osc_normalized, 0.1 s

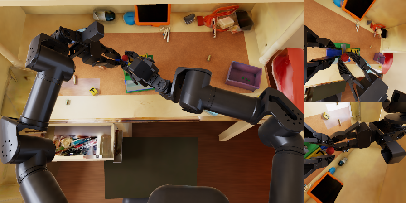R 588 150 213, 69 63 -35, 72 -62 31, 24. L 598 186 180, 8 -67 -74, -99 -12 0, 20. Camera 150 58 974, 33 -1 -94, -2 -100 0

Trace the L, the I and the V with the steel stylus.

[0.007, -0.022, 0.001, 0.042, 0.013, -0.001, 1.00, 0.000, 0.000, 0.000, 0.000, 0.000, 0.000, 1.00]
